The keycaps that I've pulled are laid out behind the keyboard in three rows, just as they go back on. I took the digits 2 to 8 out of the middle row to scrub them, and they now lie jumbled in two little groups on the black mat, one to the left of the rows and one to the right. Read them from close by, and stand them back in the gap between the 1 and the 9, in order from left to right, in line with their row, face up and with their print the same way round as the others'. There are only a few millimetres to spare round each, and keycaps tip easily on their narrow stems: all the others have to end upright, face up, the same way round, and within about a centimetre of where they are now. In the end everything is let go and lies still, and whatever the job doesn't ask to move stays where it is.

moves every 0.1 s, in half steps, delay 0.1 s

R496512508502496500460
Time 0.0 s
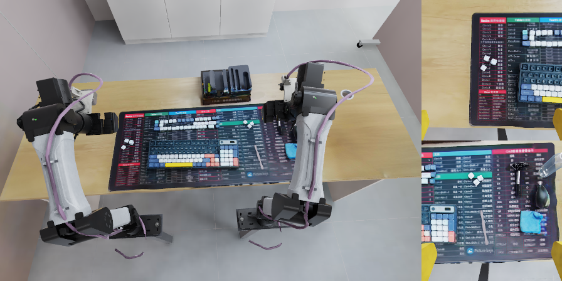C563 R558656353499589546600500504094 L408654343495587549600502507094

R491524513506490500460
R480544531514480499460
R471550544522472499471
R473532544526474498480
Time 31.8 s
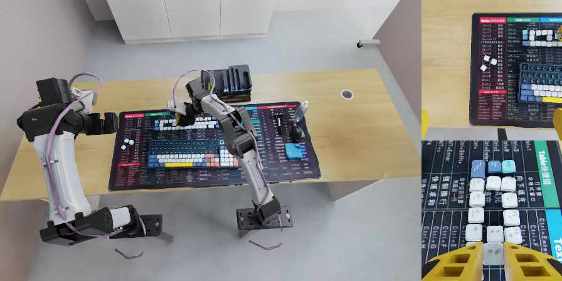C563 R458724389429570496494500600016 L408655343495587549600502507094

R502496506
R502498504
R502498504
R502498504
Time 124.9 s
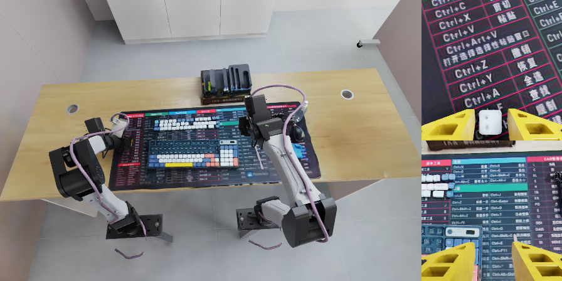C563 R534683360497581559600500505030 L401730368517582554596500471024

hold
L498496502
L498496502
L498496504
L500496504
L500496504
L500496504
L500494504
L500494504
L500496504
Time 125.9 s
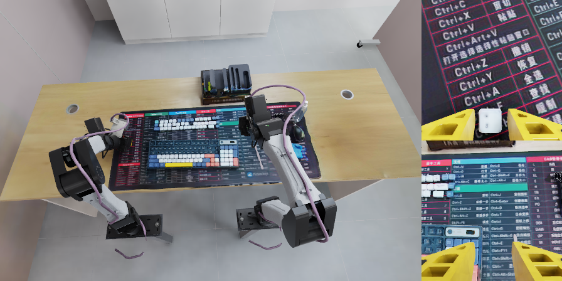C563 R534683360497581559600500505030 L401730368517582554596499471024

hold
hold
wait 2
L500498500502500500486
L500496500502500500486
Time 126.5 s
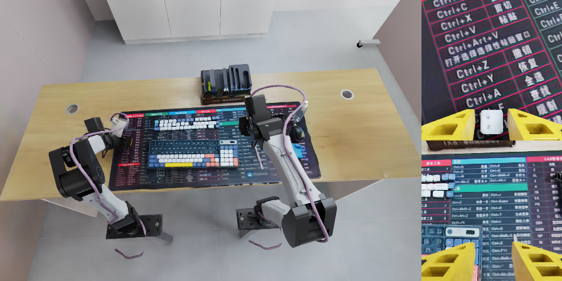C563 R534683360497581559600500505030 L401729368517582554596500471022

L500496500502500502492
L500494502
L498482504506500502500
L498472506510500505500
L495454510514500507506
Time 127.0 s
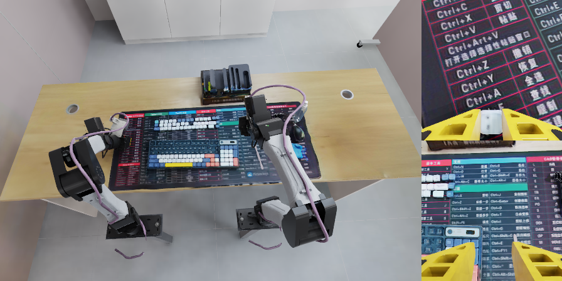C563 R534683360497581559600500505030 L401729369517582555596500471015

L495438514518500507500
L509420521523498509500
L522408525527496510500
L546424531522492503500
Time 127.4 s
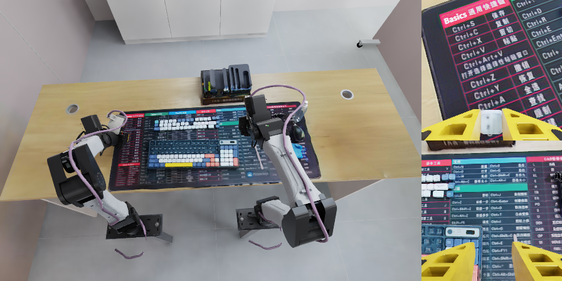C563 R534683360497581559600500505030 L400720371514578561596506471015

L568450534516488499500
L576478533508484495500
L572490529504480492500
L568490528505476490500
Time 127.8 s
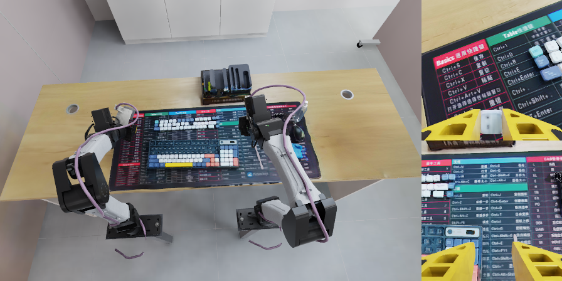C563 R534683360497581559600500505030 L413712376514573567595508471015

L564488530507474490500
L566486532507474490500
L566484536507474490500
L566484538507474490500
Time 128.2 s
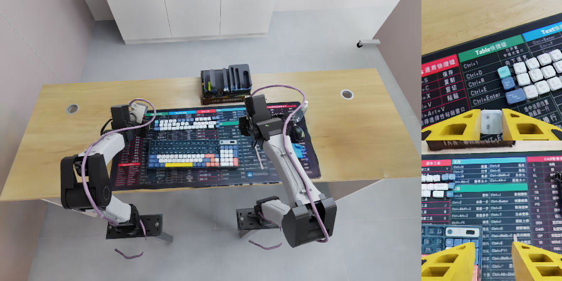C563 R534683360497581559600500505030 L427711379514572568597504476015

L567484542505474490500
L568488540505474490500
L568490538503474492500
L566496534501474492500
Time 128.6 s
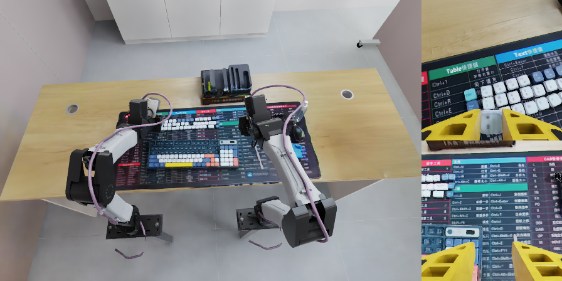C563 R534683360497581559600500505030 L441709385514571569598499481015

L568498530499474492500
L566502526497474492500
L569504524496474494500
L569506524496474494500
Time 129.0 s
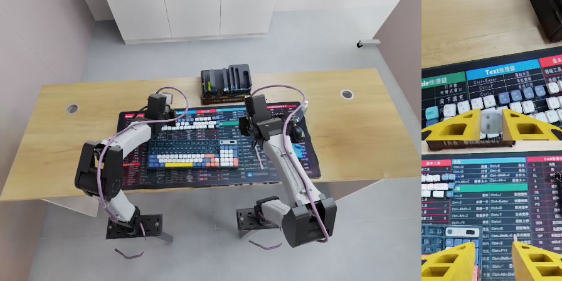C563 R534683360497581559600500505030 L455707389513571570599495487015

L567508524496474496500
L565522522492474497500
L561536520490474501500
L553546515488474503500
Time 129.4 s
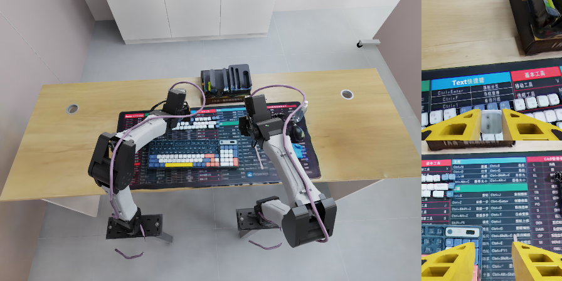C563 R534683360497581559600500505030 L469707394511572569599491494015

L528542506490478503500
L502548496490482505500
L487548491490484507500
L486550493491486509500
